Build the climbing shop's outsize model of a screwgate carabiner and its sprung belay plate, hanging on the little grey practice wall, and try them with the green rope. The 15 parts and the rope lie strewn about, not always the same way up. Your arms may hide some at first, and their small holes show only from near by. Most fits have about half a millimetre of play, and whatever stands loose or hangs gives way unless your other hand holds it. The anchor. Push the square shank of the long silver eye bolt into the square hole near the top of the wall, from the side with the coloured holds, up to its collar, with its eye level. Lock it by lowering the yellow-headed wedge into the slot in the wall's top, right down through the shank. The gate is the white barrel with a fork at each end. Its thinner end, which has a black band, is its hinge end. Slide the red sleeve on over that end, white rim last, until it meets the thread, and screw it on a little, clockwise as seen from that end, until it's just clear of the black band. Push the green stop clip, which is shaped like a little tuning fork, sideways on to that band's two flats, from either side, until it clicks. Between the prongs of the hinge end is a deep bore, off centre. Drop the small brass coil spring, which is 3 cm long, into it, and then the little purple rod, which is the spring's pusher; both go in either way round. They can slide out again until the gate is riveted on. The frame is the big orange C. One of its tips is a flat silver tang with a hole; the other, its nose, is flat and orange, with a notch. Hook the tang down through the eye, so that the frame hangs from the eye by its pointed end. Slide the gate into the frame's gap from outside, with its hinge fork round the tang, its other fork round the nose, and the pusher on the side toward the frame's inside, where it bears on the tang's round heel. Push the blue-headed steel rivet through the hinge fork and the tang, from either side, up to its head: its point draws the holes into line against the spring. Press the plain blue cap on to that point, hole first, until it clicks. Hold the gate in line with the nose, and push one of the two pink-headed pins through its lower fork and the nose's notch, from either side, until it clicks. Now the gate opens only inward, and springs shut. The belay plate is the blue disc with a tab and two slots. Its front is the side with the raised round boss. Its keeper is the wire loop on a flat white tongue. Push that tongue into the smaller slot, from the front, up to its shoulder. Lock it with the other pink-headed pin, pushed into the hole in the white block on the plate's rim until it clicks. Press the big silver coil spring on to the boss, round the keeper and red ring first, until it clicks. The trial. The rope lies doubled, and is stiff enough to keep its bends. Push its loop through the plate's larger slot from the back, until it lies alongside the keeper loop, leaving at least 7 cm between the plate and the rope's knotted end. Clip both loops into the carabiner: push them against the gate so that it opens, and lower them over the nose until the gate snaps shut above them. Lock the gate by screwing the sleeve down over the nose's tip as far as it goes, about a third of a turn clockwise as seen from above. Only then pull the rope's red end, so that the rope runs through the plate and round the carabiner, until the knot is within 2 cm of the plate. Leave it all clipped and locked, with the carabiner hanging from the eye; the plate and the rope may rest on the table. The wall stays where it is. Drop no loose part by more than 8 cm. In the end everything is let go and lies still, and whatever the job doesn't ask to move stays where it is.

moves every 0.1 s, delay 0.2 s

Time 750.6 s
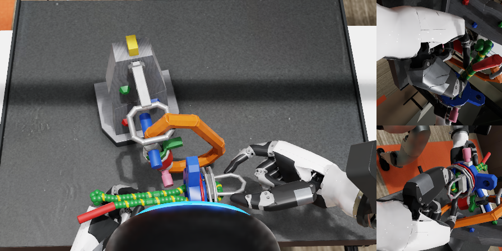C565 R523661304403513481487536593035e588619257 L493665300562434543517458411018e447657230

L512499498
L512499499
L512499499
L512499498
